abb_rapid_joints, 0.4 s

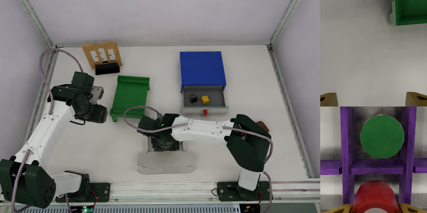R joints 64 104 72 -53 9 65, 170 -6 49, 17 1 -98, -1 -100 -1, 29. L joints -12 73 64 -66 0 -1, 250 256 153, 26 -5 -97, -17 -98 0, 47. Camera -168 6 954, 50 0 -87, -1 -100 -1
T_ROB_R: MoveAbsJ [64.2,103.8,71.6,-52.6,8.6,64.7], vmax, fine, tool0;
T_ROB_R: g_MoveTo 29.0;
T_ROB_L: MoveAbsJ [-11.5,72.5,63.9,-66.4,-0.2,-1.5], vmax, fine, tool0;
T_ROB_L: g_MoveTo 47.3;

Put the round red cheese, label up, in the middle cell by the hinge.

T_ROB_R: MoveAbsJ [64.4,104.4,70.3,-51.3,8.5,64.3], vmax, fine, tool0;
T_ROB_R: g_MoveTo 22.7;
T_ROB_L: g_MoveTo 47.7;
